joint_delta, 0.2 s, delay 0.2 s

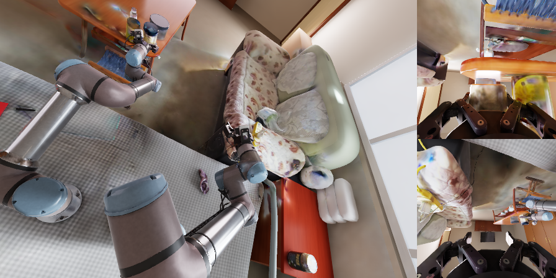R joints 42 -106 131 -162 -35 -37, 539 -304 232, 89 24 -39, -26 97 0, 87. L joints 87 -20 49 -197 -80 -2, 1028 353 16, 97 12 -21, -13 99 0, 85. Camera -6 -12 801, 55 -25 -79, 26 -85 45

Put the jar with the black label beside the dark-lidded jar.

R501502500499500500501 L433435580487420519460
